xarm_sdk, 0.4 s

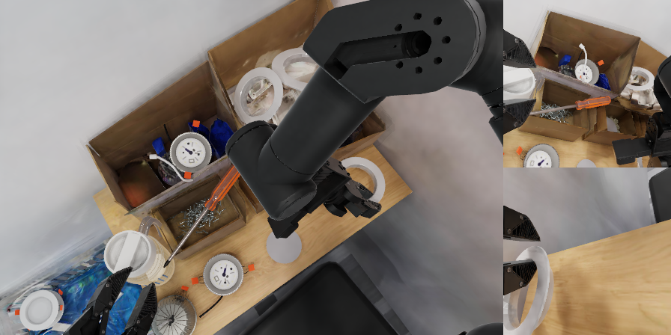R 225 -272 76, -40 -55 -73, 91 -23 -33, 25. L 340 157 243, 54 -59 -60, -83 -23 -51, 39. Camera 236 30 816, 24 -20 -95, -60 -80 1
right.set_servo_cartesian([224.7, -272.1, 75.9, -155.7, 36.6, 90.7])
right.set_gripper_position(193)
left.set_servo_cartesian([339.6, 157.2, 242.7, -139.8, -37.6, -101.8])
left.set_gripper_position(309)

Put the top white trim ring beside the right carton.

right.set_servo_cartesian([201.4, -256.7, 31.0, -155.2, 36.6, 95.1])
right.set_gripper_position(0)
left.set_servo_cartesian([339.7, 157.2, 242.9, -139.8, -37.6, -101.8])
left.set_gripper_position(315)
